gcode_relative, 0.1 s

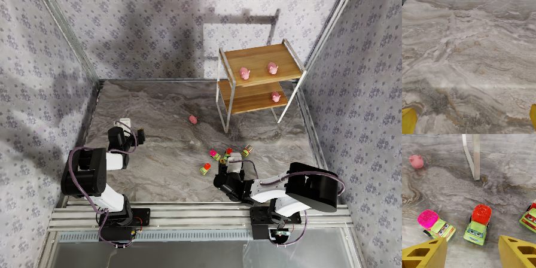R 220 -127 70, 92 4 -38, 3 -100 -4, 44. L 378 329 70, 87 5 -48, 5 -100 -1, 93. Camera -167 0 959, 51 -1 -86, -1 -100 0

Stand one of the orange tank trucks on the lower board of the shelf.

T1 G91 G1 X5.7 Y0.8 Z-7.7 A0.1 B-0.1 C-1.0 S50.2
